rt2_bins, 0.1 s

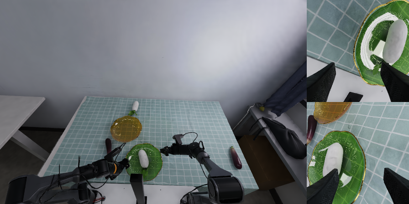R 261 -139 111, 30 62 -73, 42 -77 -48, 69. L 133 120 112, 27 -24 -93, 52 -78 35, 70. Camera -110 -38 927, 70 -1 -71, 3 -100 3

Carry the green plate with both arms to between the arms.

1 128 128 128 128 128 128 76 128 128 128 128 128 128 76
